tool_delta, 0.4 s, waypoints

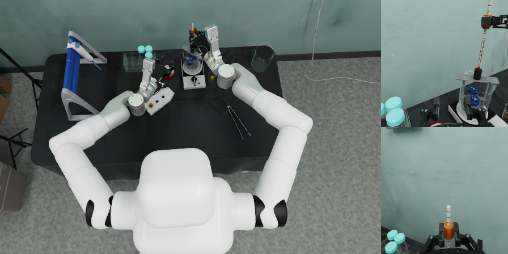R 14 937 759, -47 8 88, 88 1 48, 14. L -106 1051 693, 43 13 89, 90 0 -43, 41. Camera 1229, 0 94 34, 100 0 0

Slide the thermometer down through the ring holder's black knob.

R489500501500500500486 L500500500500500500501
